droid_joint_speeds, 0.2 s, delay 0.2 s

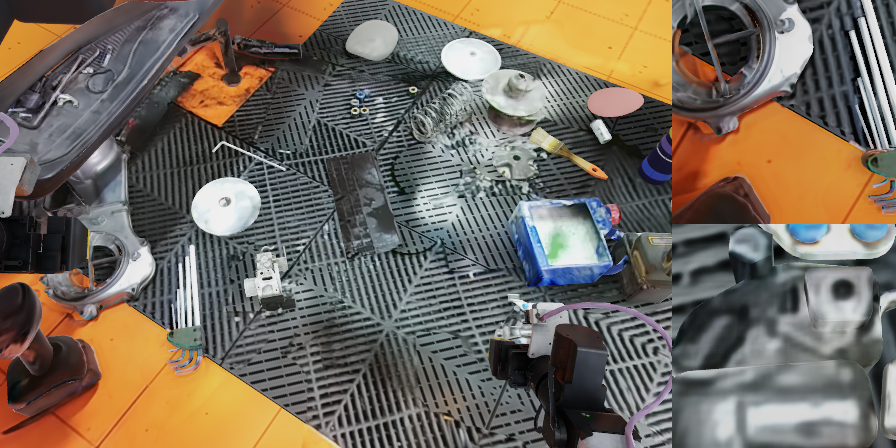R joints -2 63 14 2 -2 -3, 270 -313 38, 69 2 -73, 3 -100 0, 67. L joints 14 79 99 -85 6 11, 275 361 306, 44 -1 -90, 3 -100 2, 94. Camera -2 -22 854, 51 3 -86, 6 -100 0

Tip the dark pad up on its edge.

[-0.02, -0.01, 0.00, -0.02, -0.03, -0.01, 0.00, 0.00, 0.00, 0.00, 0.00, 0.00, 0.00, 0.00]
